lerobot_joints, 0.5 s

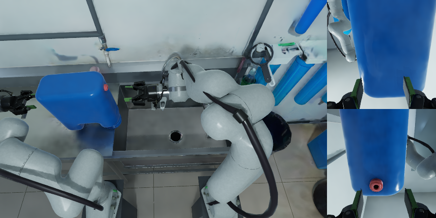R joints 33 8 -5 -133 111 108 36, 433 159 315, 0 100 -4, -100 0 -1, 66. L joints 72 62 -24 -58 -44 45 -55, 424 633 296, 0 -100 5, 100 1 1, 66. Camera -184 -32 1149, 53 0 -85, -3 -100 -2
{"right_j1.pos": 32.9, "right_j2.pos": 8.1, "right_j3.pos": -5.4, "right_j4.pos": -133.4, "right_j5.pos": 111.3, "right_j6.pos": 107.8, "right_j7.pos": 36.1, "right_grip.pos": 75, "left_j1.pos": 72.2, "left_j2.pos": 61.9, "left_j3.pos": -24.4, "left_j4.pos": -57.9, "left_j5.pos": -43.8, "left_j6.pos": 45.0, "left_j7.pos": -55.3, "left_grip.pos": 76}

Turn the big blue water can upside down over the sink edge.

{"done": true}
